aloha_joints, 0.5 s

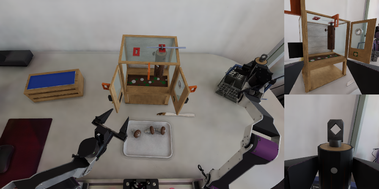R joints -25 111 74 37 8 -5, 512 -576 296, 82 -57 -1, -57 -82 11, 52. L joints -40 74 10 65 -10 -2, 284 94 219, 87 -49 3, -49 -87 1, 87. Camera 5 1 848, 52 -1 -85, -1 -100 1
[-0.701, 1.296, 0.181, 1.131, -0.180, -0.027, 1.00, -0.445, 1.944, 1.296, 0.646, 0.139, -0.093, 0.60]

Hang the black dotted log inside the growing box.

[-0.798, 1.430, 0.242, 1.159, -0.216, -0.029, 1.00, -0.404, 1.727, 1.051, 0.658, 0.072, -0.086, 0.13]
